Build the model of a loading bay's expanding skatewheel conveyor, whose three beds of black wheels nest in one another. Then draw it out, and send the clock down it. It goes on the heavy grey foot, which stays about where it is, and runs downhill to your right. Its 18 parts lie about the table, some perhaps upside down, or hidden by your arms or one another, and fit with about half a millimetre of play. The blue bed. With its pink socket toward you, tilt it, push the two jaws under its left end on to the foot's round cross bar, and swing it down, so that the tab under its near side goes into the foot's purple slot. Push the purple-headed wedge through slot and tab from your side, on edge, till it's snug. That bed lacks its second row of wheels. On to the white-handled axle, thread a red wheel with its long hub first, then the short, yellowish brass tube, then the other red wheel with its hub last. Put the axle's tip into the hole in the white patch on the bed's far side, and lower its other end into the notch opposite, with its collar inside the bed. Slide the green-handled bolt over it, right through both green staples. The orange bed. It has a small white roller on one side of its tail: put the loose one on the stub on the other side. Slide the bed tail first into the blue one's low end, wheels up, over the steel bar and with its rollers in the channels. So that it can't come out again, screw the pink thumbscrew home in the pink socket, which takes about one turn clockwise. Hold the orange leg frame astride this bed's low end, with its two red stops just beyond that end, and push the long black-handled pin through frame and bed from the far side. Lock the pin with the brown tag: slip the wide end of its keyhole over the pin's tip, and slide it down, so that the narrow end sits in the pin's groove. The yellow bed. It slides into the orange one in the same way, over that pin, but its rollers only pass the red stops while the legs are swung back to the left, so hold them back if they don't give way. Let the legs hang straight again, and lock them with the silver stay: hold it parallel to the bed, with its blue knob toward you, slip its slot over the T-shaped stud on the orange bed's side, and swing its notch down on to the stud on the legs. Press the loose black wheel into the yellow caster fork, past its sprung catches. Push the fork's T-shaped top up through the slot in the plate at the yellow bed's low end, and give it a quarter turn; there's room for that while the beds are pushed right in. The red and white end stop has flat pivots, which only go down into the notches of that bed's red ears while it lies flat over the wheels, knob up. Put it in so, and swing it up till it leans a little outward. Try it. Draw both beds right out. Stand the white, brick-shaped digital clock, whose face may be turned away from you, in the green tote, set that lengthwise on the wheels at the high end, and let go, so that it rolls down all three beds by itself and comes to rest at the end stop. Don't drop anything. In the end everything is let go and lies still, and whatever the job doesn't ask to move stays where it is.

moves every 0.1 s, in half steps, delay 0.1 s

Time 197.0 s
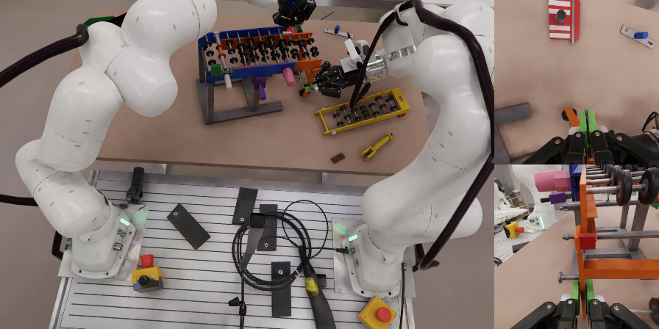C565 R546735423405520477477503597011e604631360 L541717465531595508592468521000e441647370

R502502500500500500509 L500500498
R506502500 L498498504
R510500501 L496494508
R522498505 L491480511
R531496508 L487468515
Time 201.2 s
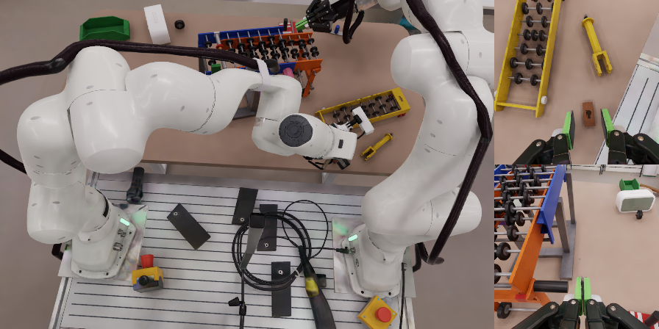C565 R539716466413544480478501598000e599639370 L570737370550582527547500412034e443631336

L504540500500496500500
L506548498500496500500
L504546500
L502536500
L500518502
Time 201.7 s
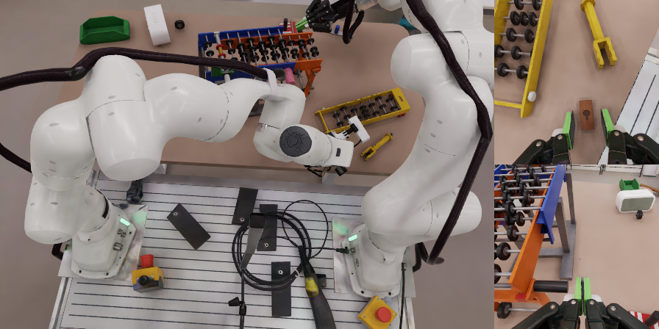C565 R539716466413544480478501598000e599639370 L571749370550582528549500413034e448635335

L502512500
L502506500
hold
L500498500502498498466
L498498500502498500466
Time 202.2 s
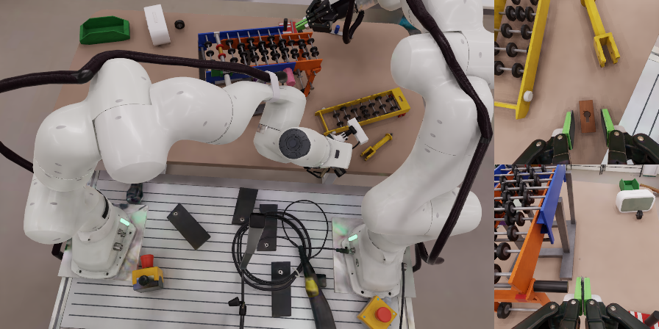C565 R539716466413544480478501598000e599639370 L571750370550582528549500413033e449636334

L498500498500500500469
L498502500498500500479
L498502500500500500483
L498502498500500500483
L500502498500500502483
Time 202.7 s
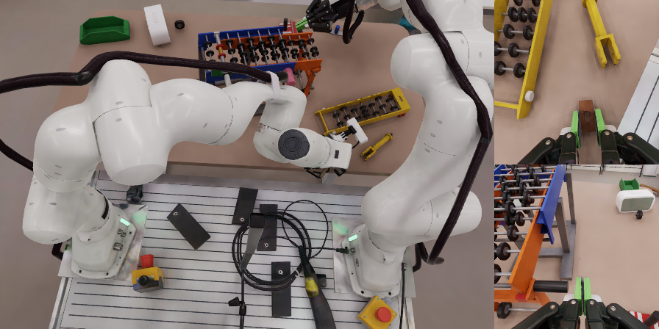C565 R539716466413544480478501598000e599639370 L571750370550581529549500413018e449636334

hold
hold
hold
hold
R500498498 L498494498
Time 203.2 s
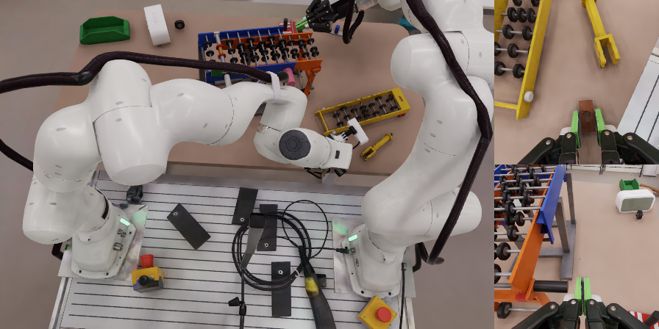C565 R539716466413544480478501598000e599639370 L571750370550582529549501413018e449636334

R500498496 L498486500
R502498492 L494470506506504506490
R501498490 L491458515513510509490
R503498490 L485454525521518521490
R502498492 L482456535530526528490
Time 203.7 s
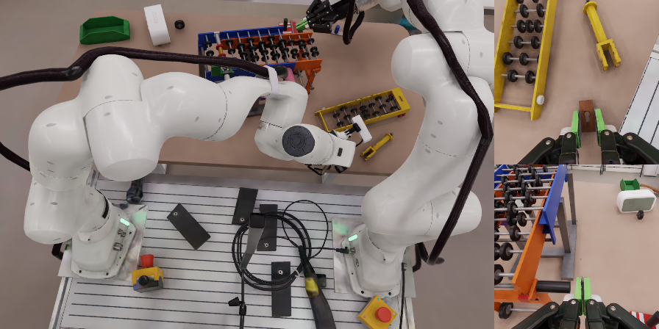C565 R539716465413544480478501598000e599638369 L570744372546583532544510411018e446633335

R502498494 L481458545536534536490
R500498496 L479460547538540540490
L477464549538540542490
L481460549536540542490
L481460545536542542490
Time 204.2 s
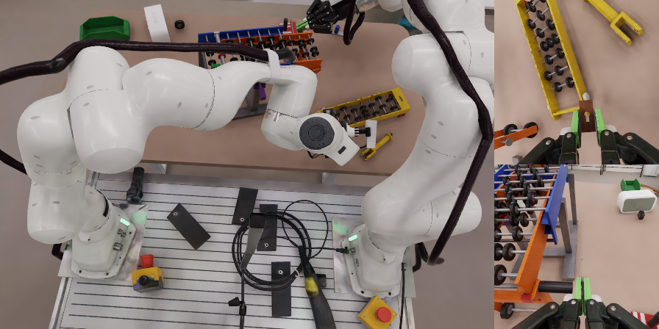C565 R539716465413544480478501598000e599638369 L563733386529582549495552415018e441630336

L480458543535542544490
L480456541533540546490
L482454541533540548490
L484454539531538550490
L482456537527536551490
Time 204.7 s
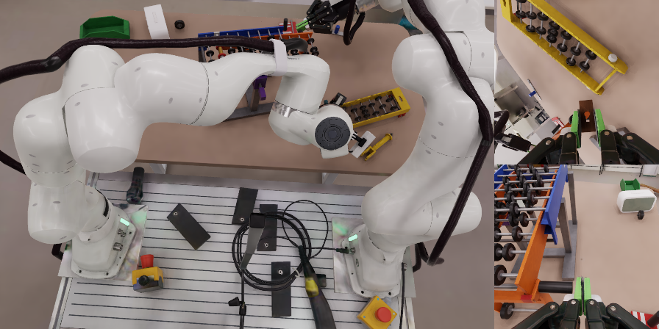C565 R540716465413544480478501598000e599638369 L558723397515574565440559446018e440629336

L484456537523532555490
L484458537523528557490
L484466541517522559490
L484472541515518559490
L483478547509512556490
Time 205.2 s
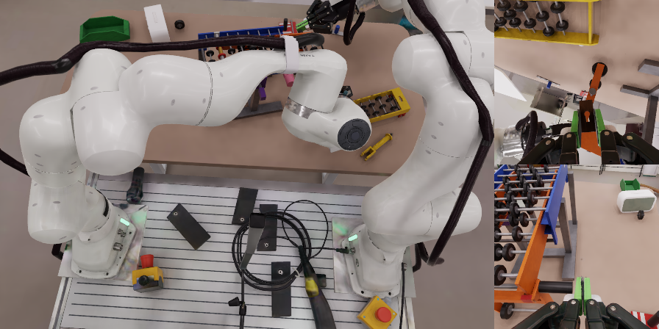C565 R540716465413544480478501598000e599638369 L553714406497566575408527473018e443632336

L485486545507508552490
L494496538502504540490
L502504530502500528490
L509508518501500514490
L513510511
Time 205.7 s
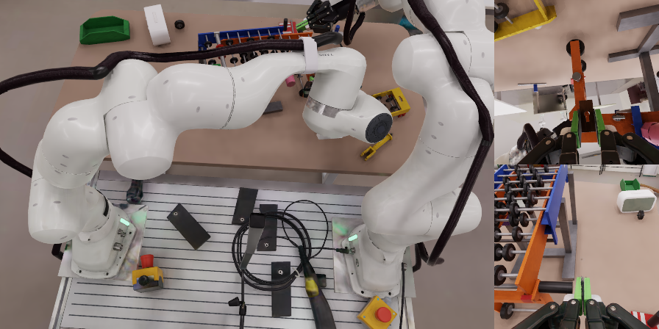C565 R540716465413544480478501598000e599638369 L550714416477558578403491479018e452640338

L512508505
L510506505
L508502504
L504498502
L502496502
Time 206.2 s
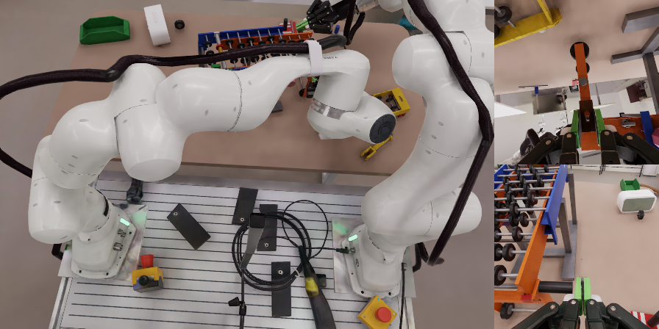C565 R540716465413544480478501598000e599638369 L552716417477558578403490478018e455643338

L502496502
L502496502
L502496502
L502496502
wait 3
L498496506
L495492514
L497494512
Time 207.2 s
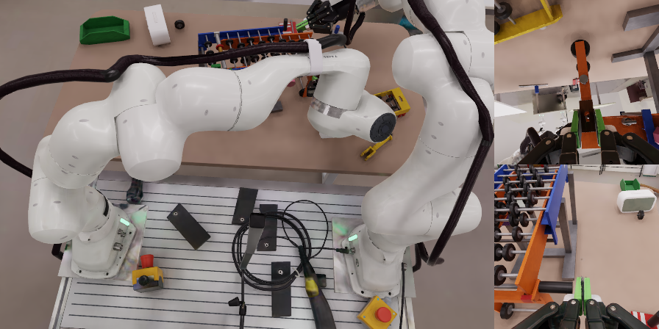C565 R540716465413544480478501598000e599638369 L552715418477557579403490478018e455643338

L498498504
hold
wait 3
L498500502
L498500504
L498498508
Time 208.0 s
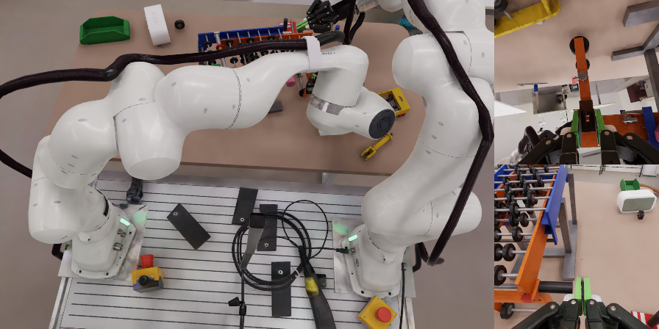C565 R540716465413544480478501598000e599638369 L551714419477558578403490478018e455643339

L498498508
L499498510
L499500510
L499500510
L499498510
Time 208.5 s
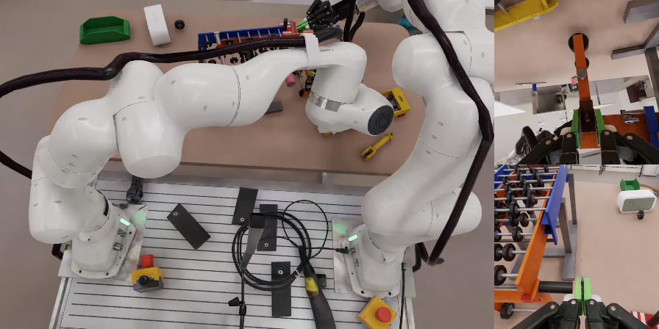C565 R540716465413544480478501598000e599638369 L551714421477558578403491478018e454643339

L499498510
L498498508
L500500506
L498500504
L500500504
L500500504
L500500504
L500500504
L500500504
L500500504
L500500504
hold
L500502502
L498504502
L498506502
L498510502
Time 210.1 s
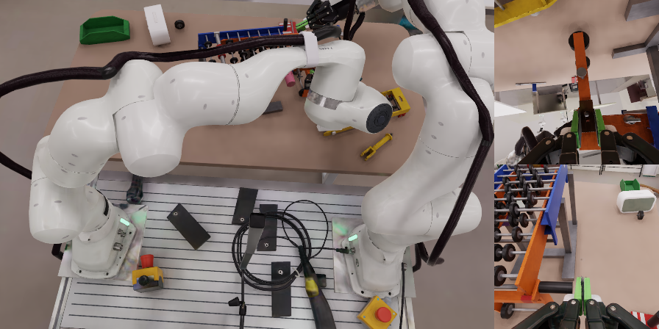C565 R539716465413544480478501598000e599637369 L550715422477558578403490479018e454643340

L498510502
L496514502
L496516502
L500500500
hold
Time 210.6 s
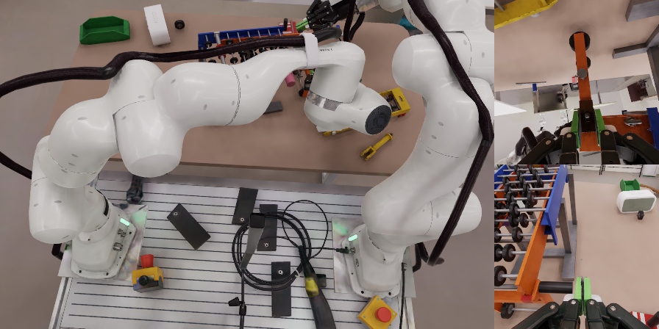C565 R539716465413544480478501598000e599637369 L551715422477557579403491479018e454643340

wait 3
L500500498
L500498498
L500500498
L500502498
hold
L500504498
L500504496
L500506496
L500506496
L500508498
L500508498
L500508500
L500510498
L500510498
L500512498
L500510496
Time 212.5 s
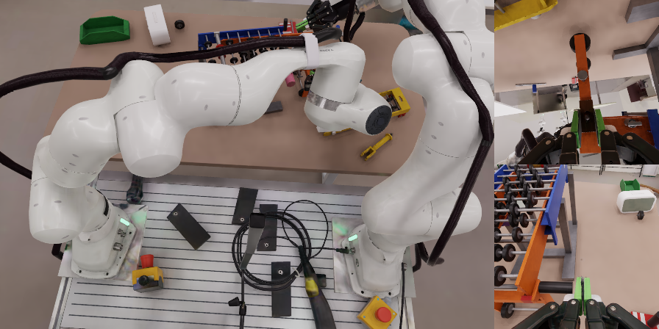C565 R539716465413544480478501598000e599637369 L551716422477557579403490479017e455643340

L500504498
L498504498
L498506500
L498506500
L498506500
L498506500
L498506500
L498506500
L498506500
L498506500
L498506500
L498506500
L498506500500500500514
L498506498500500500512
L498506498500500500512
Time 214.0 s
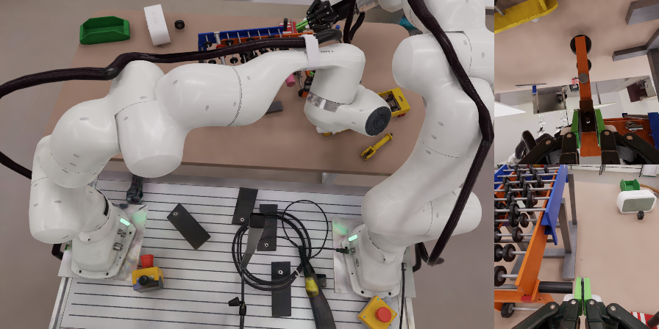C565 R539716465412544480478501598000e599637369 L550717422477557579403490479025e455643340

hold
L504492494
L505486490
L507484476497500490500
L508486463493498484500
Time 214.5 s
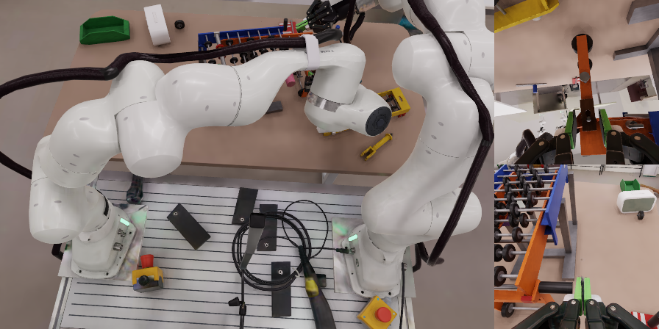C565 R539716465412544480478501598000e599637369 L552715421478558579403493479030e453642340

L511498451484496471500
L515510447480492461500
L521524449473490453489
L523528453471486452489
L532528462469480452491
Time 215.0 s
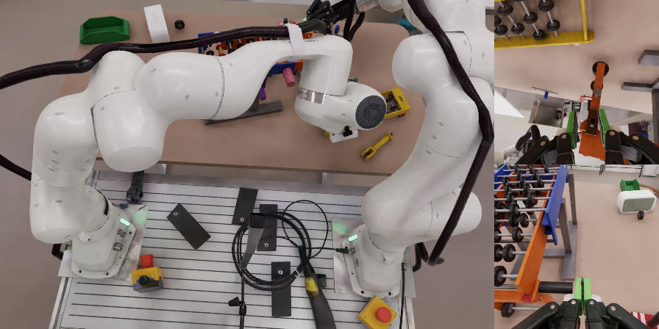C565 R539716465412544480478501598000e599637369 L557717409497576565408524468018e447636340

L534528466467478454500
L543524476465472456500
L543522484463468456500
L550522491464462462500
L554524495462460464500
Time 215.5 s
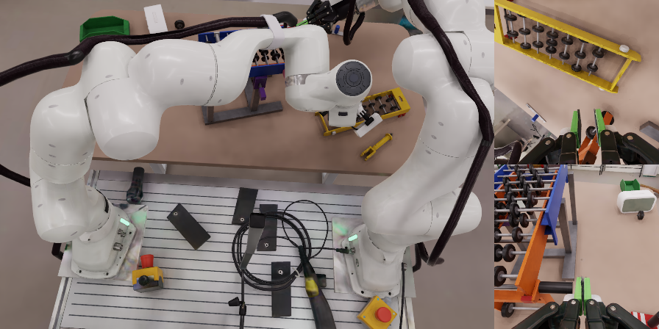C565 R539716465412544480478501598000e599637369 L568724404517590541437542434018e446636345

L556524499462454468500
L554522501462450470500
L558526495462446474500
L563528486463444476500
L569528482465444480500
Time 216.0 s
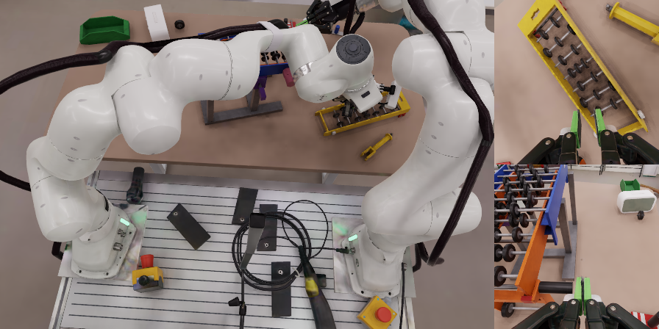C565 R539716465412544480478501598000e599637369 L580730405527594522483527405018e453646351

L573526480467446482500
L573518478475458485500
L565516478479468487500
L543506486488480493500
L526502493494490496500
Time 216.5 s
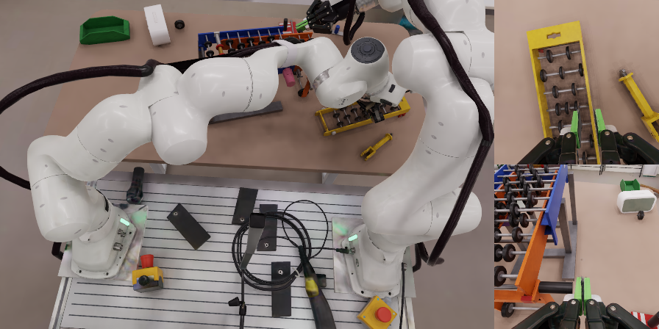C565 R539716465412544480478501598000e599637369 L597736401535593512525503403018e462661353

L512498493
L504498494
L500500494
L500500494
L502500494
L500500494
L500500494
L500500494
L502500494
L502500494
L500500496
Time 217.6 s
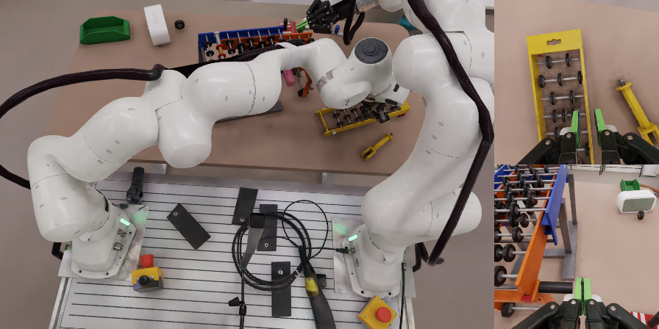C565 R539716465412544480478501598000e599637369 L600736401536593511528501404018e464665353

hold
hold
L500500496
L500500496
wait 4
L504508502
L510516505
L517532509
